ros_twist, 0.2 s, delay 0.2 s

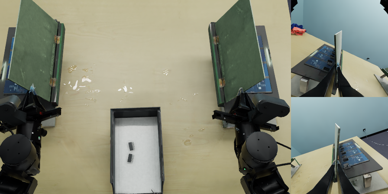R 349 -257 191, 99 -4 -10, -8 -91 -40, 4. L 361 250 194, 99 8 -6, 10 -91 40, 4. Camera 2 -23 958, 41 0 -91, -2 -100 -1

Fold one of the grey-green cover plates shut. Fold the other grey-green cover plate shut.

right_twist: {linear: {x: -0.002, y: -0.043, z: -0.072}, angular: {x: 1.33, y: 0.11, z: -0.22}}
right_gripper: {position: 0.001}
left_twist: {linear: {x: 0.000, y: 0.045, z: -0.074}, angular: {x: -1.33, y: 0.08, z: 0.17}}
left_gripper: {position: 0.002}
